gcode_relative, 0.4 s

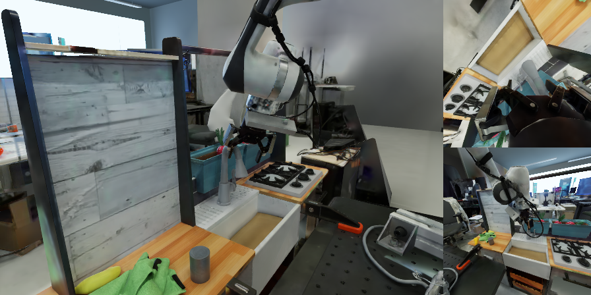R 627 -283 171, 31 2 -95, 63 75 22, 85. Camera 204 348 416, 60 -75 -26, -78 -63 0

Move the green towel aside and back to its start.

G91 G1 X-5.4 Y9.2 Z38.6 A0.0 B0.0 C0.0 S85.8
